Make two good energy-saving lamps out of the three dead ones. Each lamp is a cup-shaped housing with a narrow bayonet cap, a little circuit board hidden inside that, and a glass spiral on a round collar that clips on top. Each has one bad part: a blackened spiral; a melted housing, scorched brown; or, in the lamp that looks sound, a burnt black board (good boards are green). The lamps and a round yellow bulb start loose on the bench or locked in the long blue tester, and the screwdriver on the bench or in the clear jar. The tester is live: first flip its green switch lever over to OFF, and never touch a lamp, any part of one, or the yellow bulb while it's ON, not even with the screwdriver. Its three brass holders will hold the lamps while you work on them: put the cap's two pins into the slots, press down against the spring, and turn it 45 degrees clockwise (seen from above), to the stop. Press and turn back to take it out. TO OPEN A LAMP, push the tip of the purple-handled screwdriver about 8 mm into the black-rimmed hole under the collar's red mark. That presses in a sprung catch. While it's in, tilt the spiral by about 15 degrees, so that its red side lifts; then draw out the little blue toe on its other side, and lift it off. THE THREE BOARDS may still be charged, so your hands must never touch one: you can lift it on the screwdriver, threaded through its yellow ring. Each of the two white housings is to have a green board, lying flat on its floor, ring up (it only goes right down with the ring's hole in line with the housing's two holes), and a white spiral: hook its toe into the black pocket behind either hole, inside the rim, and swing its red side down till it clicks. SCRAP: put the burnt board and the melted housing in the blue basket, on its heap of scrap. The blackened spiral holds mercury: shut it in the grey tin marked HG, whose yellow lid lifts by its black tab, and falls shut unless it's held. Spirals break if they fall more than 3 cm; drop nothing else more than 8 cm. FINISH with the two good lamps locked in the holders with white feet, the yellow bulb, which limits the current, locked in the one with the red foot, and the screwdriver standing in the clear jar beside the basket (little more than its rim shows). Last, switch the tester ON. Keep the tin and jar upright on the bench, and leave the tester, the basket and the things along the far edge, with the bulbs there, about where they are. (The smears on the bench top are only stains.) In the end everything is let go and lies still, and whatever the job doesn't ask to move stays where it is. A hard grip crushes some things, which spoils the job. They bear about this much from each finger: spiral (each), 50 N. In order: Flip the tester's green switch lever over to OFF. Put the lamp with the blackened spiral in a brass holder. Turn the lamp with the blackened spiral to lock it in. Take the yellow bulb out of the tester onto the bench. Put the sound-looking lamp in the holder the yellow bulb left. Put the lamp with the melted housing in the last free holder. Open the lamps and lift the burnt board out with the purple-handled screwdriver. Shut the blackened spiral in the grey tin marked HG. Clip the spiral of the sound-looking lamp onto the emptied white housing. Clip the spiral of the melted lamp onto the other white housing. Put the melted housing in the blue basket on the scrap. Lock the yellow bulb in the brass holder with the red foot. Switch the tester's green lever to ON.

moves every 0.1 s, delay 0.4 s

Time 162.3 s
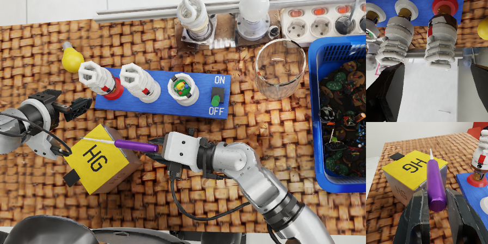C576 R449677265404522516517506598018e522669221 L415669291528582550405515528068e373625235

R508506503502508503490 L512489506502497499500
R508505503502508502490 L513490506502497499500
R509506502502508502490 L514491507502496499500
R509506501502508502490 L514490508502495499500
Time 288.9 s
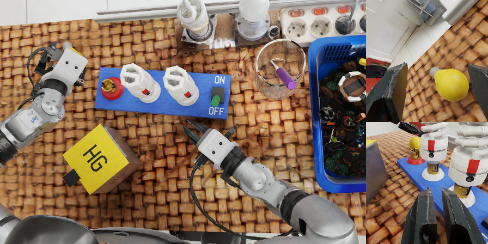C576 R465690279424517562563501577010e527652229 L400689321497550587568565465062e377645249

L502513493499491487500
L502513493499491488500
L502513493499492489500
L502513493499493490500
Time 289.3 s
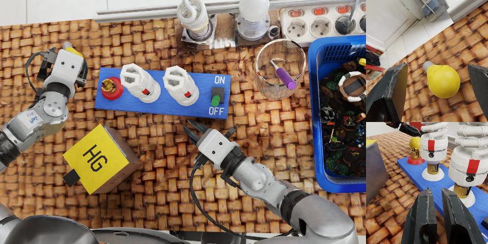C576 R465690279424517562563501577010e527652229 L399692320492550586581553477062e377647248

L503512494499494491500
L503512494498494491500
L503512493498494491500
L502513493498494491500
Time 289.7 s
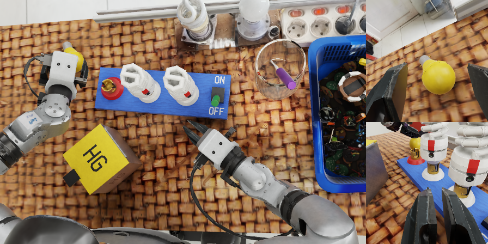C576 R465690279424517562563501577010e527652229 L398694319488550586589543487062e377649248

L502513493499494491500
L503511494499497493500
L503510494499496494500
L503511493498496493500
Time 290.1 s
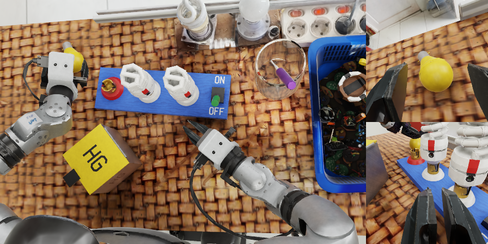C576 R465690279424517562563501577010e527652229 L397695319485551585593536495062e377651248

L501513492498494492500
L502513492498494491500
L501512493499494492500
L503511494499496494500
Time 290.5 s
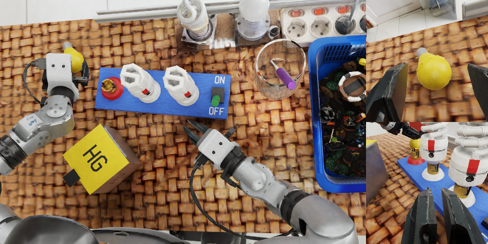C576 R465690279424517562563501577010e527652229 L397696318484551584596529501062e377652247

L503510494498498496500
L504509495498500497500
L504509494
L504508495
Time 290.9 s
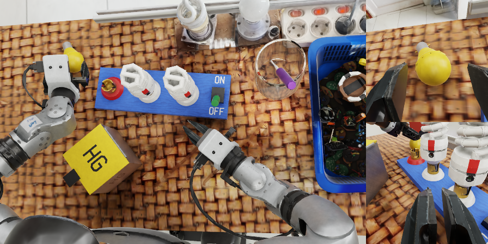C576 R465690279424517562563501577010e527652229 L396697317481552583597522508062e377653247

L504509494
L504507495
L503504497
L502502498
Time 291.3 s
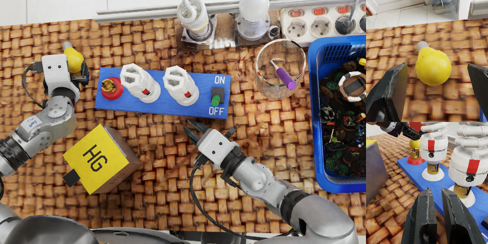C576 R465690279424517562563501577010e527652229 L396697317481553583597520510062e377653247

L501502499
hold
hold
hold
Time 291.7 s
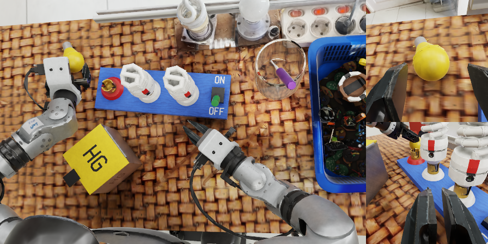C576 R465690279424517562563501577010e527652229 L397699316482554582598519509062e377654247

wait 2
L498502502500493497507
L497504504501486494507
L495505506501481491505
L492502507502479490500
L491502507502478490500
L492503506502478490500
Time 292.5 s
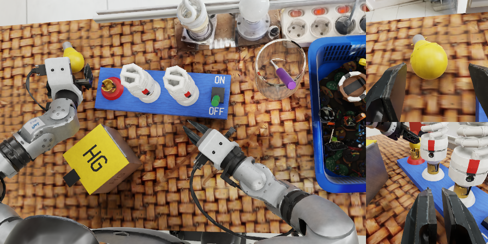C576 R465690279424517562563501577010e527652229 L398700316480555581598517512065e377655247

L492506508502483493500e513518504
L490508510501488496500e512517502
L491504511502493498500
L491503512502497500500
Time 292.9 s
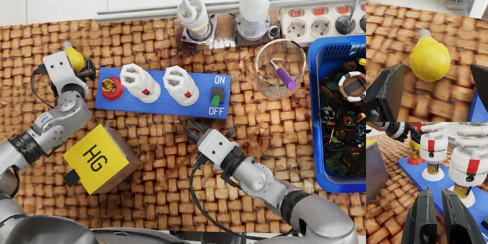C576 R465690279424517562563501577010e527652229 L397702318468557576594506535068e382659250

L493506510
L494508509
L496503506
L498500503e503505499
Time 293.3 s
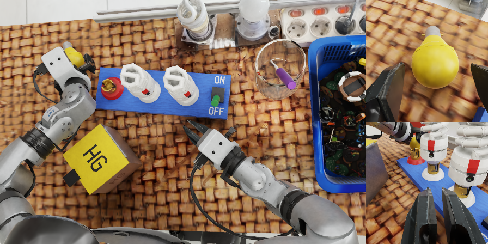C576 R465690279424517562563501577010e527652229 L394706321461559571588500548068e386664251

L500497502501501501473e501504499
L500496503501500501473
L500495503501500501482
L500497502501500501490
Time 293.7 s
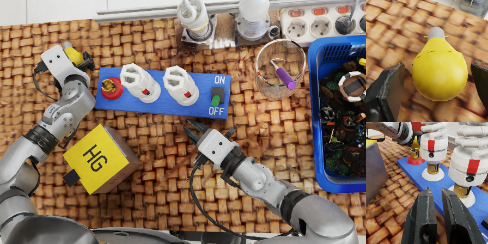C576 R465690279424517562563501577010e527652229 L392709323460559571587500549068e387666252

L501497502501501501490
L501497502501501501490
L501498501
hold
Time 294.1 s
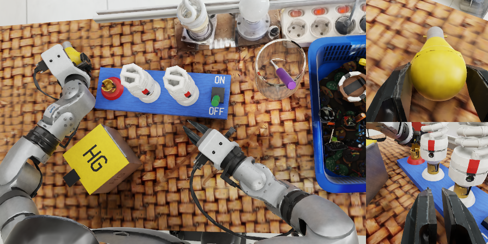C576 R465690279424517562563501577010e527652229 L392709323461559571587500549052e388667251

L501487500
L500476500
L500469500
L501469499
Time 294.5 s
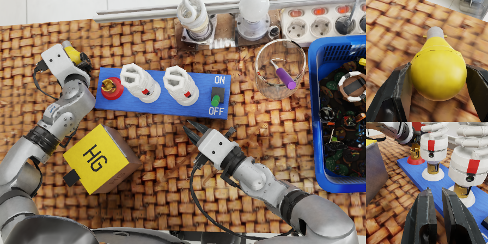C576 R465690279424517562563501577010e527652229 L392708323461558571588501548052e388666252

L501481499
L500492498e499501498
L500499499e501505498
L499498500
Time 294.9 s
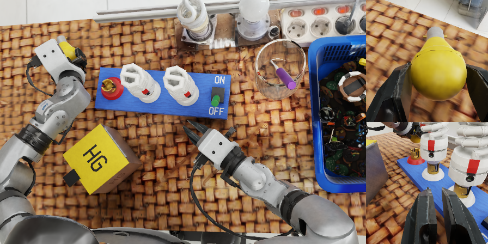C576 R465690279424517562563501577010e527652229 L392702324461557572588501547052e386664252

L500498501
hold
hold
hold
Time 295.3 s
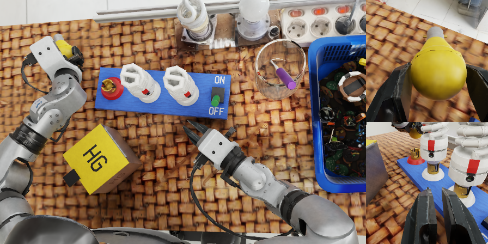C576 R465690279424517562563501577010e527652229 L393697323461558572588501547052e385662252

hold
hold
L501499501500506505490
L502497502500513510490
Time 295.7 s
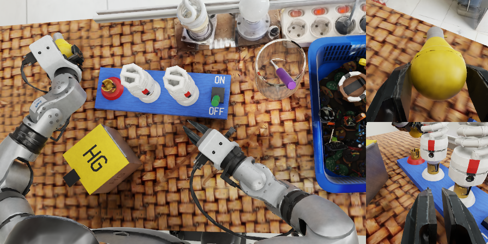C576 R465690279424517562563501577010e527652229 L393697324461558572588500547052e385663252

L503496503500519514490
L505495503500520515490
L506495503500521515490
L506495503500521516490
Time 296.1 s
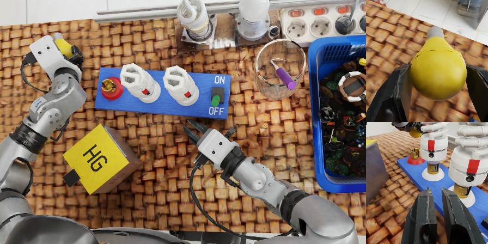C576 R465690279424517562563501577010e527652229 L392697323461557573589503545052e385662251

L505495503500520516490
L505495503500520516490
L504496503500520515490
L504496503500520515490
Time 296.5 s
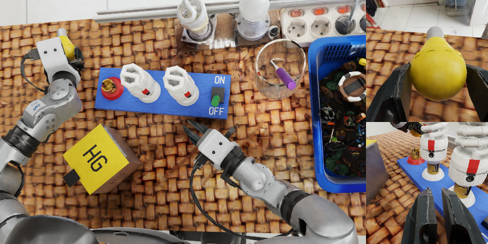C576 R465690279424517562563501577010e527652229 L394695324471551581596518523052e382660250

L504495503500520515490
L504495503500520516490
L503495502500520516490
L503496501500519516490
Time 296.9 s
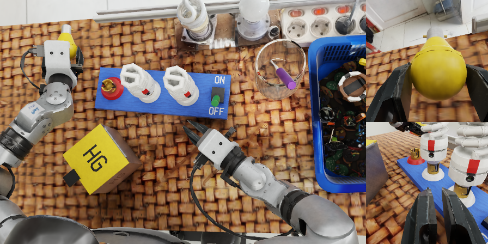C576 R465690279424517562563501577010e527652229 L395694325481548586594533503052e380657249

L503495501500519516490
L504495501500519516490
L503495500500519517490
L503495499500518517490
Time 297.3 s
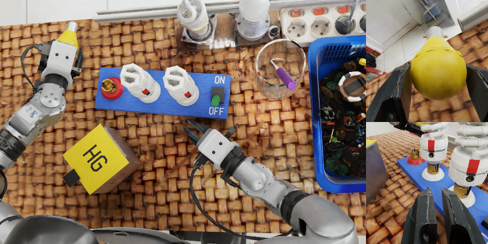C576 R465690279424518562563501577010e527652229 L397693326494546589585549480052e378653249

L503495498499517517490
L503494497499517517490
L502494496499517518490
L502495496499517518490
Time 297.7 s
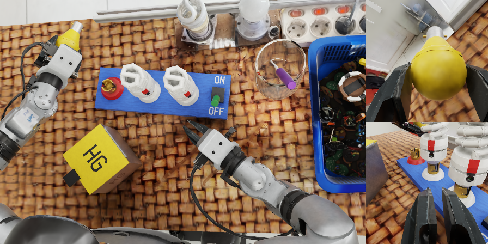C576 R465690279424518562563501577010e527652229 L398691326507547588565565460052e377650248

L503495495499517518490
L502495495498517518490
L502495495498516518490
L502496495498516519490
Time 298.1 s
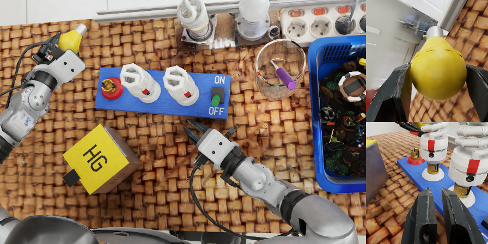C576 R465690279424518562563501577010e527652229 L399689326515550586544574449052e376647247

L501496495499516519490
L500495495499516519490
L501495495498516518490
L499495495498515518490
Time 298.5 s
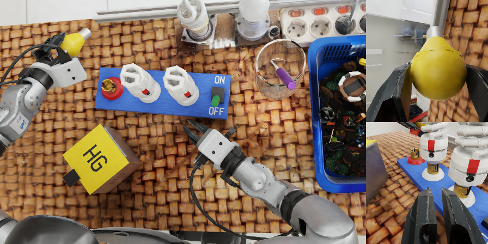C576 R465690279424518562563501577010e527652229 L402687324523556580512580441052e375643246

L498496495499515518490
L498496495499515518490
L500496495498515518490
L500495495498515518490
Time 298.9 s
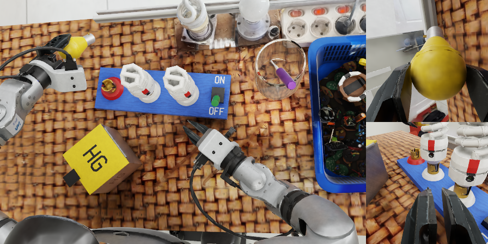C576 R465690279424518562563501577010e527652229 L404685322526563573482578440052e375640246

L502496494497515518490
L505497493497516517490
L506498492496517516490
L506498491496516516490
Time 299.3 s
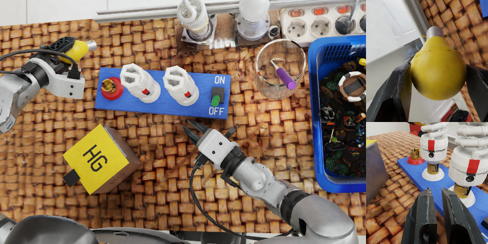C576 R465690279424518562563501577010e527652229 L405683320527570567454570446052e376638247

L508499490495516516490
L509499489495516516490
L505500493496511510490
L504500493496510509490
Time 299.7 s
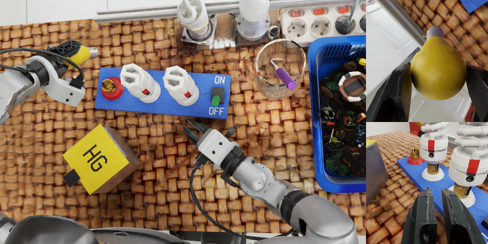C576 R465690279424518562563501577010e527652229 L407682317525576560432558455052e377636248

L506499493496510509490
L507498493497509509490
L506499493497509509490
L505499493497509508490
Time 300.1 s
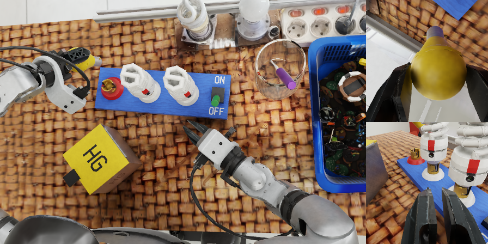C576 R465690279424518562563501577010e527652229 L410682313521584550414541469052e380633250

L508499493496510508490
L504499496497506506490
L503499496497505506490
L503499496498505506490
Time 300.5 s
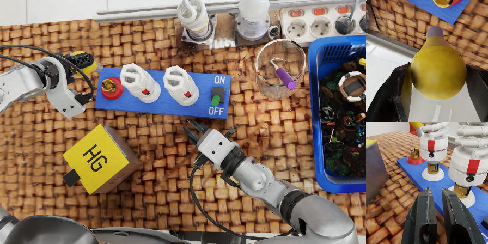C576 R465690279424518562563501577010e527652229 L413681311518588545407529479052e382632252

L504499496498506506490
L504499496498505505490
L503499497498505505490
L502500498498503504490
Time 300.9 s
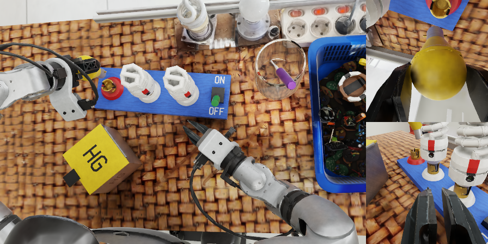C576 R465690279424518562563501577010e527652229 L415681308514591540403520489052e384631253

L500502500499502503490
L500503500499501502490
L500503500499501502490
L501504500499501501490
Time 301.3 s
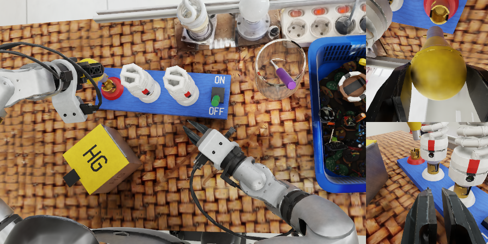C576 R465690279424518562563501577010e527652229 L417681306511592537401513497052e386630255

L500504500499501501490
L500504500499501502490
L501505499498502502490
L501505499498502502490
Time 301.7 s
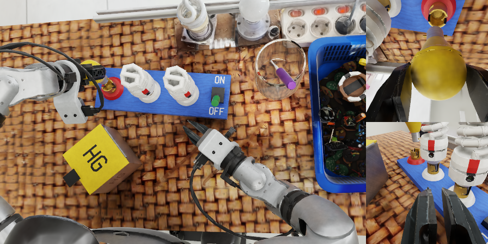C576 R465690279424518562563501577010e527652229 L417682306509593535400509500052e387630256

L500505500498501502490
L500505500499501502490
L500504500
L499502500
